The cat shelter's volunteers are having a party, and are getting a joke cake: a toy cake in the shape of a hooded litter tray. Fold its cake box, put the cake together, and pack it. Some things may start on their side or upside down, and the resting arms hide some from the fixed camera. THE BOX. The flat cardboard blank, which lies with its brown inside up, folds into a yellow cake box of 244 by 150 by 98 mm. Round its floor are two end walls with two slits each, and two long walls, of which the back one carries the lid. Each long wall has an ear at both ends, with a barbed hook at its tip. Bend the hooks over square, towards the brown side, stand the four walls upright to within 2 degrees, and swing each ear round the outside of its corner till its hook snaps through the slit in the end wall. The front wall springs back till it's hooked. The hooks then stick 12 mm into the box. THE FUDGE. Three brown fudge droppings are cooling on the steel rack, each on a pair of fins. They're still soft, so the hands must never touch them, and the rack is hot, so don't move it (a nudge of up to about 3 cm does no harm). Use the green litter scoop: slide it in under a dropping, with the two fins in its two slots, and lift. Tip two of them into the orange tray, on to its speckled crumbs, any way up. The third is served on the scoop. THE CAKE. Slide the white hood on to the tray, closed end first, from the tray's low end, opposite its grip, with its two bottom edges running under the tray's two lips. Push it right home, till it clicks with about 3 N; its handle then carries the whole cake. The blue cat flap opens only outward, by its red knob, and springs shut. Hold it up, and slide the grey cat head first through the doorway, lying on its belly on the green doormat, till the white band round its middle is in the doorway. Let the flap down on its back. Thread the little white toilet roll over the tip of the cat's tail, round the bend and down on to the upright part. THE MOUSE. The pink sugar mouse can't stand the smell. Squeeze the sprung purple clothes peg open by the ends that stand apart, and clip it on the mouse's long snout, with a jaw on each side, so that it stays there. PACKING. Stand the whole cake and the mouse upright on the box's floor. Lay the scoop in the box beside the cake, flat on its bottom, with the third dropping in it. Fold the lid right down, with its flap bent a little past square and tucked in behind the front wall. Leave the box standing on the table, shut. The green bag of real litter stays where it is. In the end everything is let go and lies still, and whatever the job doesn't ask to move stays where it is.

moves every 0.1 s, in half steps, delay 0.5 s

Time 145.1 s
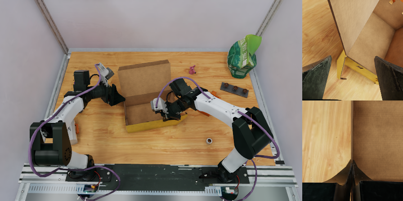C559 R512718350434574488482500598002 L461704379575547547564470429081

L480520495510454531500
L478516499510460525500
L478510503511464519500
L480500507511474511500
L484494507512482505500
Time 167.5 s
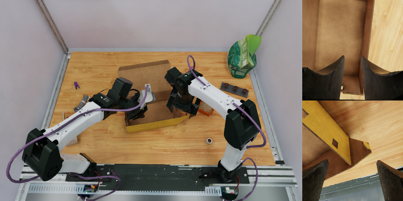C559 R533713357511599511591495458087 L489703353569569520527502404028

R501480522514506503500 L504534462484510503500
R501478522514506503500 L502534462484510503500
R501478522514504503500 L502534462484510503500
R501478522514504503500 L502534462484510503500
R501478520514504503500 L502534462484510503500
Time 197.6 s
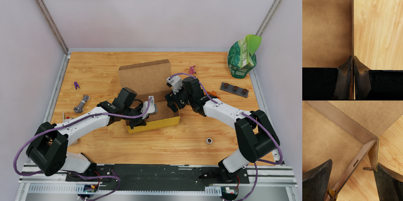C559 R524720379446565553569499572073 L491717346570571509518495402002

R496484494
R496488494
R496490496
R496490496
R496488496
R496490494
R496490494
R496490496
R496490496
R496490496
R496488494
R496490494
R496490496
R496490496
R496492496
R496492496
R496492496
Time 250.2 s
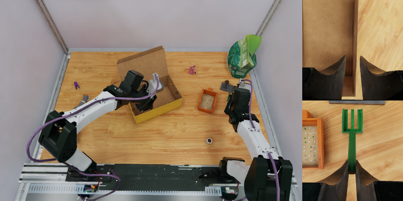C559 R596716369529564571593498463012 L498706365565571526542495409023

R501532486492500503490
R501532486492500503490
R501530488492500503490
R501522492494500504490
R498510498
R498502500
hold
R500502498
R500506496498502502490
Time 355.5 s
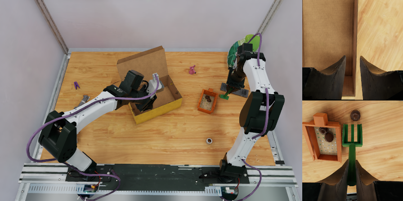C559 R593710386502598519595504469013 L498706365566571526542495409023

R500522500492504495490
R498512502496504496490
hold
hold
hold
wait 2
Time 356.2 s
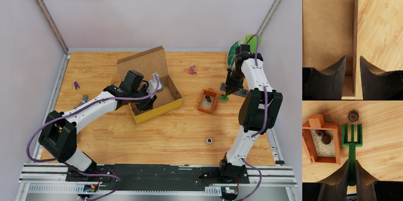C559 R593713386504599515595501468013 L498706365566571526542495409023

hold
hold
hold
hold
hold
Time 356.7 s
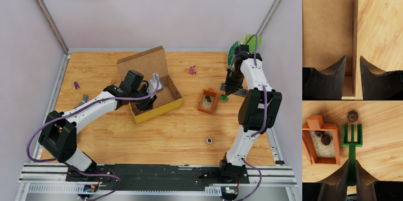C559 R593714386505599515594500467013 L498706365566571526542495409023

R502498502
hold
R504498506
R505500508
R505500512
R507502518500502502490
R509502523
R511504523
R509506517
R507504512
R507504510496502502490
R507504509494504502490
R508506507494504502490
R508506505494504502490
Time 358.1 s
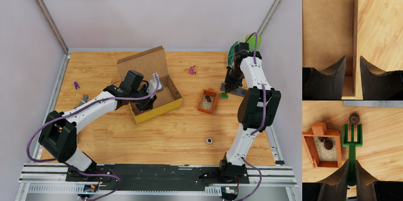C559 R594713390506598517594500467013 L498706365566571526542495409023

R508508501494502502490
R510508503
R510508505
R512508507
R512508507
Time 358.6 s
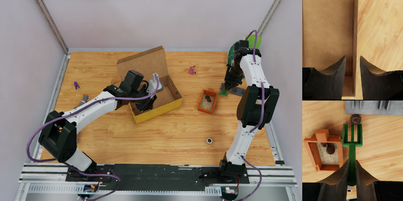C559 R594713394506598518594500466013 L498706365566571526542495409023

R512510507
R512510507
R512510507
R512510507
R512510505
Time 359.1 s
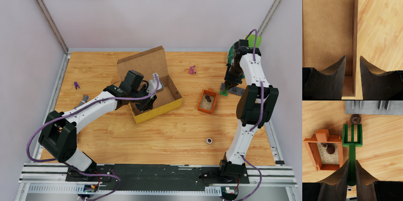C559 R594713394506598516594500466013 L498706365566571526542495409023

R512510505
R512510505
R512510505
R512510505
R512508505
R512510505
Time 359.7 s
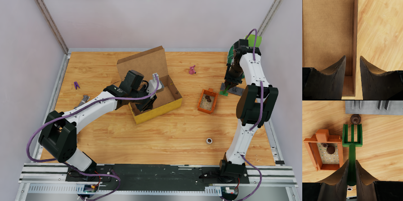C559 R594713394506599516594500466013 L498706365566571526542495409023

R510508505
R510506505
R508500505
R506500504
R506500504
R508500505
R508500505
R506500504
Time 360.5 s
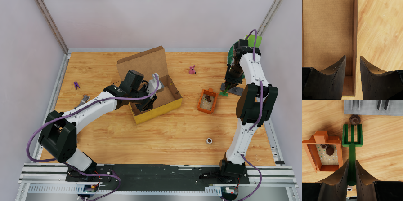C559 R595714394506599515594500466013 L498706365566571526542495409023

R506500504
R506500504
R506500504
R508500505
R508500505
R508500505
R506502504
R506504506
R506506506
R506506506
R506506506
R503508508
R503508508
R504508506
R504508506
R504508506
R504508506
R504508506
R504508506
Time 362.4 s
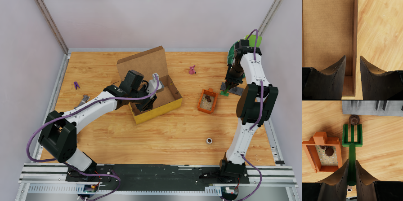C559 R596715395505599515594500465013 L498706365566571526542495409023

R504508506
R504508504
R502508504
R502506504
R502508504
R502508504
R502508504
R502506504
R502506504
R502504504
R504502504
R504498504
R504496506
R502494504
R500490502
R500488500
R500484498
R498482496
R498478494
R497476492
R497474492
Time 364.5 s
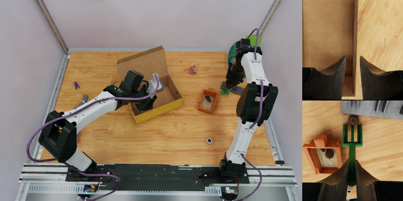C559 R597715397506599516594500465013 L498706365566571526542495409023

R497472492
R497470490
R497472486
R495474482494500502490
R493476478492500501490
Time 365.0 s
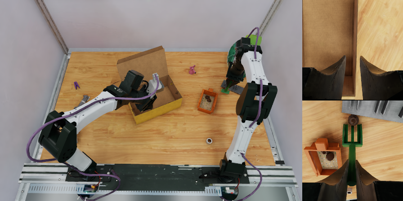C559 R597715399506599516594500465013 L498706365566571526542495409023

R493478478492498501490
R493476478492498501490
R493478480492498501490
R495476482492500501490
R495478484492500501490
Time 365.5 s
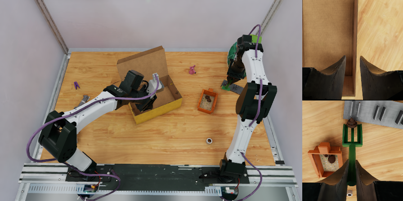C559 R599713402506598519594501465013 L498706365566571526542495409023

R495478482492500501490
R493480478492498503490
R492480475492498503490
R492480473492498501490
R490480473492498501490
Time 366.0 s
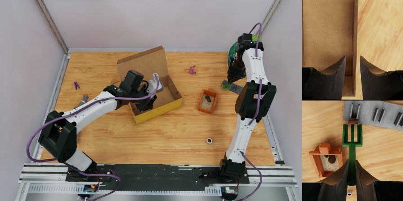C559 R599712403506598519594501465013 L498706365566571526542495409023

R490480473492498501490
R488480473492498501490
R488480473492498503490
R488480473492500501490
R488480473494500502490
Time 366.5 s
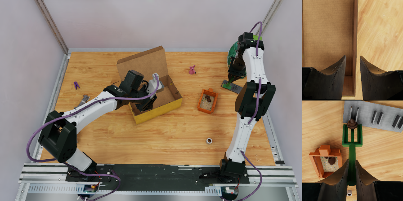C559 R600712404506598519594501465013 L498706365566571526542495409023

R488480473494498502490
R488480473494500502490
R488480473494500502490
R488480473494500502490
R488480473494498502490
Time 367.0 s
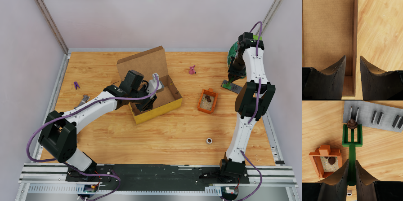C559 R600712404506598518594501465013 L498706365566571526542495409023

R488480473494500502490
R488480473494500502490
R488480475494500502490
R488480475494500502490
R490480475494500502490
R489480477494500502490
R489480477
R489480479
R489480481
R489480481
R489480479
R487480479
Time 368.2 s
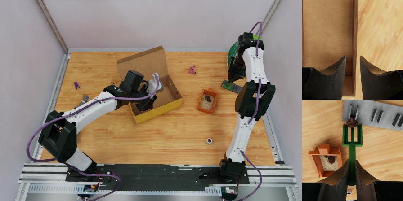C559 R600712403506598517594500465013 L498706365566571526542495409023

R485480477
R486482473
R482482471
R480484467498500502490
R478478469504502498490
R478470473512502497490
R476468474518504493490
R477470480523508491490
R477472484525510490490
R475472490527510490490
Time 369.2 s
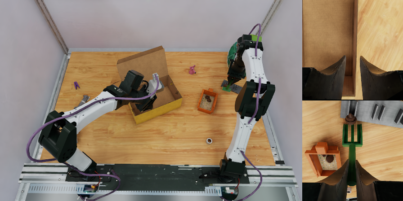C559 R599714401505599514594500465013 L498706365566571526542495409023

R474474494527510488490
R474474494527510488490
R476474494529510488490
R476476492529510490490
R478476493529512490490
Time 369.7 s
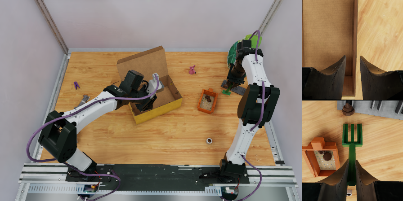C559 R598715396509598520593499463012 L498706365566571526542495409023

R480476493529512490490
R480476495529512488490
R480478495529512488490
R480476495529512488490
R482476495529512490490
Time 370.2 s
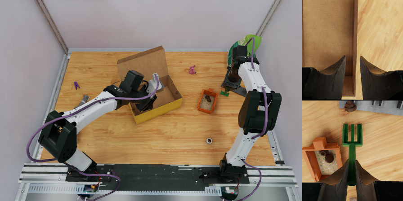C559 R595716393515594530591498459012 L498706365566571526542495409023

R484476495529512490490
R484476495529512490490
R486476497527510492490
R488476499522508493490
R492476503518508495490
